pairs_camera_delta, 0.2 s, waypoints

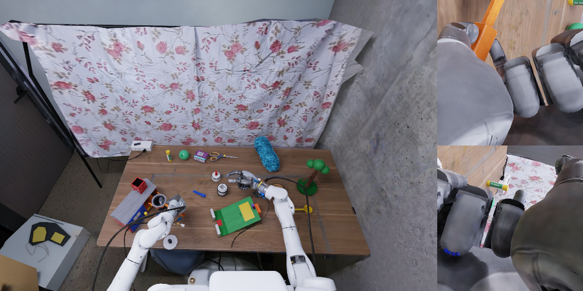R 57 186 1213, -98 19 -9, 14 24 -96, 47, tips -62 -140 231, -59 -196 231, -26 -143 131, -7 -150 124, 12 -154 121. L -248 351 1219, -56 24 79, 46 -70 54, 15, tips -50 153 224, -51 177 225, -20 146 129, -1 149 124, 18 153 119. Camera 1251, 0 -66 -75

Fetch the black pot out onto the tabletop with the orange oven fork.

R: rotation rx=+0.0 ry=-0.1 rz=+0.0 grip=+2 thumb thumb_x=+0 thumb_y=-1 thumb_z=+0 index index_x=+0 index_y=+1 index_z=+0 middle middle_x=+0 middle_y=+0 middle_z=+0 ring ring_x=+0 ring_y=+0 ring_z=+0 | L: position x=+10 y=+18 z=+9 rotation rx=-0.9 ry=+0.8 rz=-0.2 grip=-15 index index_x=+0 index_y=+0 index_z=+0
